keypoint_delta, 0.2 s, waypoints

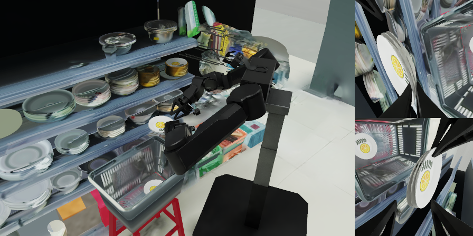R -18 863 1282, -67 56 -48, -38 -82 -43, 50. L -54 882 1169, -46 54 70, 14 83 -55, 6. Camera 844, 0 56 83, 100 0 0

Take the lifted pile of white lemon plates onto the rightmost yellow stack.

R495512491504504500500497496 L500500500499495503501505497
